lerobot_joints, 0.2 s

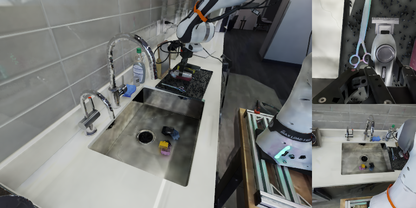R joints -5 21 -28 -123 21 145 129, 494 -316 276, 8 -1 -100, 6 -100 1, 33. Camera 337 568 688, 26 -75 -60, -93 -37 5
{"j1.pos": -5.2, "j2.pos": 20.7, "j3.pos": -27.7, "j4.pos": -123.3, "j5.pos": 20.7, "j6.pos": 145.5, "j7.pos": 128.5, "grip.pos": 38}

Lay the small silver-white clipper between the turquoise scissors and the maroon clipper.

{"j1.pos": -8.6, "j2.pos": 29.8, "j3.pos": -26.9, "j4.pos": -112.0, "j5.pos": 24.3, "j6.pos": 140.9, "j7.pos": 131.6, "grip.pos": 0}
